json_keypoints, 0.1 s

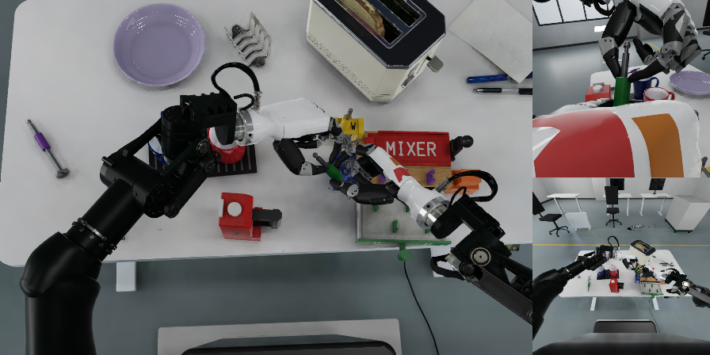R 399 -80 223, 15 97 -17, 98 -16 -9, 15, tips -50 111 194, -57 150 212, -55 106 159, -75 108 152, -96 111 146. L 405 -72 250, -65 -65 -39, 72 -69 -6, 11, tips 35 119 187, 39 164 195, 42 129 142, 58 138 132, 77 146 123. Camera 166 35 1075, 26 -1 -97, -3 -100 0
{"right": {"points": [381.0, -197.1, 243.0, 381.5, -77.3, 224.1, 415.7, -83.0, 221.0], "thumb": [-49.5, 111.3, 194.0], "index": [-56.7, 150.2, 212.3], "middle": [-54.6, 106.4, 158.7], "ring": [-75.1, 107.8, 151.8], "little": [-95.5, 111.3, 145.9]}, "left": {"points": [483.8, 6.0, 297.2, 416.5, -82.4, 249.2, 394.2, -61.0, 251.2], "thumb": [34.7, 119.3, 187.0], "index": [39.0, 164.4, 194.9], "middle": [42.3, 128.9, 142.0], "ring": [57.5, 138.0, 132.0], "little": [77.0, 145.7, 123.0]}}

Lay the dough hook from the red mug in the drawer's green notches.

{"right": {"points": [381.1, -196.8, 243.1, 388.6, -78.3, 223.1, 408.7, -81.6, 221.3], "thumb": [-49.6, 111.0, 194.1], "index": [-56.7, 150.7, 212.4]}, "left": {"points": [484.1, 5.9, 297.1, 412.8, -78.6, 249.5, 398.4, -64.8, 250.8], "thumb": [34.7, 118.8, 187.1], "index": [39.0, 164.7, 195.0], "ring": [57.5, 137.9, 131.9]}}
